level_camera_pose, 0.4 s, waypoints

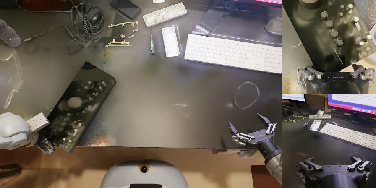R 347 802 159, -20 58 79, 96 -4 27, 102. L -387 948 107, 0 100 6, 57 5 -82, 102. Camera 962, -1 96 29, 100 1 0
R587700290480558579596496527102 L403737277500600506557505418102

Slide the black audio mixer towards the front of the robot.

L409735273499600505559505420102
